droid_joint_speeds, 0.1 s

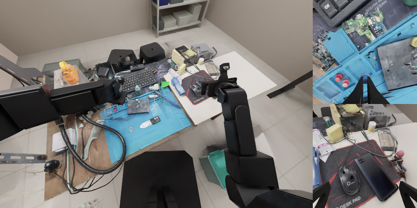R joints -1 10 -2 -110 -2 2 54, 555 -270 158, 84 -9 -54, 0 -99 16, 99. L joints 50 -41 -84 96 74 43 -62, 516 213 46, 8 -2 -100, -22 -98 0, 5. Torso joints 60. Base. Camera 217 23 565, 48 -2 -87, -3 -100 0

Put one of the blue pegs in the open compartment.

[0.00, 0.00, 0.00, 0.00, 0.00, 0.00, 0.00, 0.01, -0.02, -0.01, 0.01, -0.05, 0.01, 0.00, 0.02, 0.98, 0.000, 0.000, 0.000, 0.00]
